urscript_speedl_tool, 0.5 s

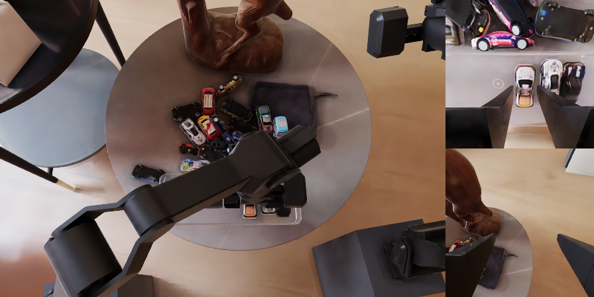R 285 464 389, -15 63 76, 98 1 19, 86. L 54 718 157, 0 100 0, 100 0 1, 32. Camera 748, 0 94 35, 100 0 0

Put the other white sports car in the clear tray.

speedl(in_tool([0.000, 0.000, 0.000, 0.00, 0.00, 0.00]), a=5) # right
rq_move(0) # right
speedl(in_tool([0.092, -0.073, -0.093, 0.00, 0.00, -0.36]), a=5) # left
rq_move(139) # left
